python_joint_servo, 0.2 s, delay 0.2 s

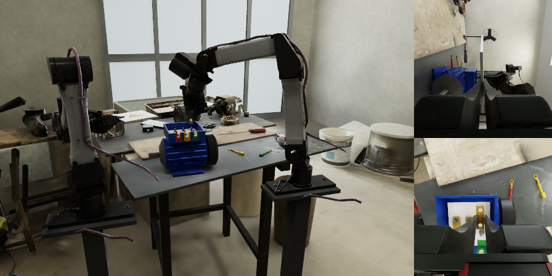R joints 53 99 86 -48 31 47, 299 -27 186, 67 3 -74, -2 -100 -6, 15. L joints 13 98 30 66 64 -90, 352 221 188, 64 -77 -1, 2 1 100, 4. Camera -779 217 484, 91 -26 -32, -27 -96 0
right.servo_j([0.923, 1.721, 1.508, -0.835, 0.545, 0.815])
right.gripper.move(0.015)
left.servo_j([0.228, 1.706, 0.528, 1.151, 1.111, -1.569])
left.gripper.move(0.004)

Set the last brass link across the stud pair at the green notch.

right.servo_j([0.972, 1.679, 1.501, -0.890, 0.561, 0.858])
right.gripper.move(0.000)
left.gripper.move(0.000)
